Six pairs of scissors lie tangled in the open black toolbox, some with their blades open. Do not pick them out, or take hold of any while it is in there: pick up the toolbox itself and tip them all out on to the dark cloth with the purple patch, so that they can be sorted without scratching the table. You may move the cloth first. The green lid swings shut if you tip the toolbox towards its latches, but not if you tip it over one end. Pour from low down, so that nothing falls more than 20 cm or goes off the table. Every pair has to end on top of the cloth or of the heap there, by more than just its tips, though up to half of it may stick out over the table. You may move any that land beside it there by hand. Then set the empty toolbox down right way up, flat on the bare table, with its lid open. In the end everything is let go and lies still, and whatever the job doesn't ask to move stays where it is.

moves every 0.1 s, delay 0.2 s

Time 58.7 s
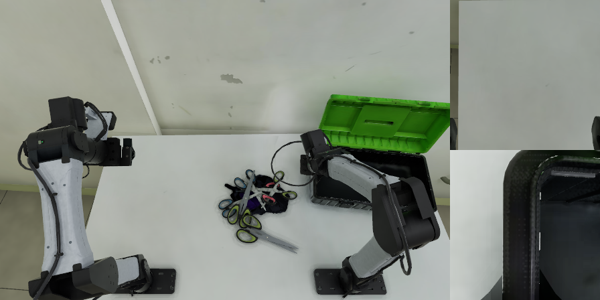C558 R574719368520586546598484487012 L421657345502589546600498499098

R509509482491501495490
R507509483491499496490
R506508486493498496490
R505507489494498497490
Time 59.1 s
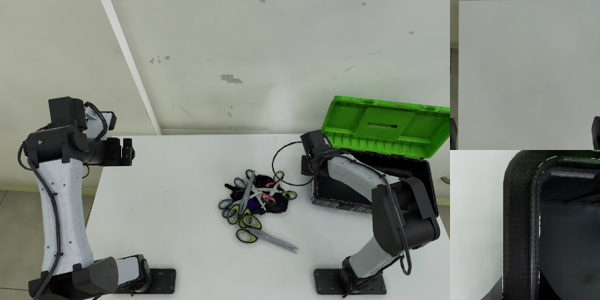C558 R575720367523587544597483484012 L421657345502589546600498499098

R504506491495498497490
R503505491495498497490
R503505493496498498490
R502504495497498498490
